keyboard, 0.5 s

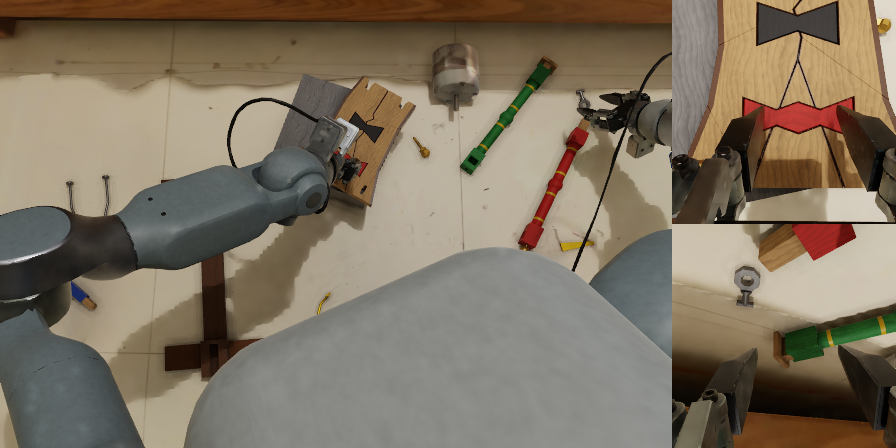R 514 1103 489, -28 80 54, -87 2 -49, 54. L 16 1050 365, 26 86 44, 86 1 -51, 47. Camera 1203, 0 98 22, 100 0 0

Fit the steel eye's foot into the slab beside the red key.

R> d22 f24 w3 e8 j1 x1 L> x1
